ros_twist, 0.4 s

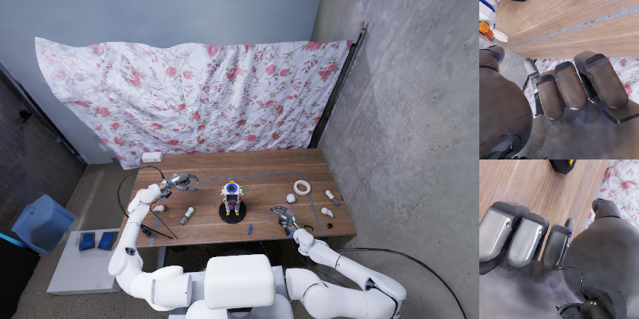R 438 -222 160, 50 83 -24, -47 49 74, 35, tips -47 -133 237, -47 -180 241, -20 -140 138, -1 -142 133, 16 -149 128. L 569 218 245, -16 -65 -74, 99 -12 -11, 29, tips -85 143 213, -84 184 217, -43 152 124, -25 150 119, -8 162 111. Camera -118 13 1284, 65 -4 -76, -6 -100 1

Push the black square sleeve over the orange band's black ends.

right_twist: {linear: {x: -0.034, y: -0.139, z: -0.030}, angular: {x: -0.36, y: 0.10, z: -0.12}}
right_gripper: {position: 0.034}
right_thumb: {thumb_x: 0.000, thumb_y: 0.000, thumb_z: 0.000}
right_index: {index_x: 0.000, index_y: 0.000, index_z: 0.000}
right_middle: {middle_x: 0.000, middle_y: 0.000, middle_z: 0.000}
right_ring: {ring_x: 0.000, ring_y: 0.000, ring_z: 0.000}
right_little: {little_x: 0.000, little_y: 0.000, little_z: 0.000}
left_twist: {linear: {x: 0.002, y: 0.001, z: 0.000}, angular: {x: 0.00, y: 0.00, z: 0.01}}
left_gripper: {position: 0.031}
left_thumb: {thumb_x: 0.000, thumb_y: 0.000, thumb_z: 0.000}
left_index: {index_x: 0.000, index_y: 0.000, index_z: 0.000}
left_middle: {middle_x: 0.000, middle_y: 0.000, middle_z: 0.000}
left_ring: {ring_x: 0.000, ring_y: 0.000, ring_z: 0.000}
left_little: {little_x: 0.000, little_y: 0.000, little_z: 0.000}
